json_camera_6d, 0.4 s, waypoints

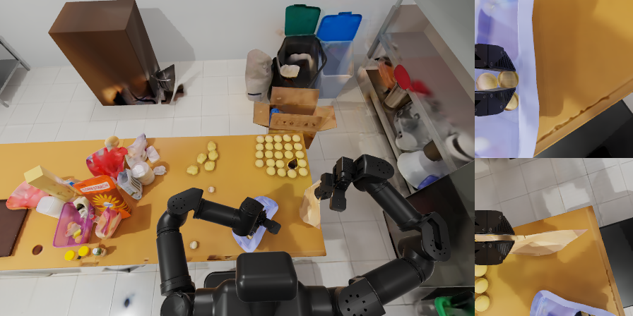R 370 169 1030, 2 49 87, -97 -20 13, 9. L 80 360 1173, 1 49 87, -54 74 -41, 26. Camera 1228, -2 -49 -87
{"right": {"position": [0.370, 0.169, 1.030], "rotation": [-0.236, 0.852, -0.468, -0.972, -0.198, 0.131], "gripper": 0.009}, "left": {"position": [0.080, 0.360, 1.173], "rotation": [0.843, 0.464, -0.271, -0.537, 0.737, -0.410], "gripper": 0.026}}

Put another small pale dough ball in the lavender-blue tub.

{"right": {"position": [0.369, 0.169, 1.030], "rotation": [-0.236, 0.852, -0.468, -0.972, -0.197, 0.131], "gripper": 0.000}, "left": {"position": [0.067, 0.374, 1.160], "rotation": [0.845, 0.462, -0.270, -0.535, 0.739, -0.409], "gripper": 0.022}}
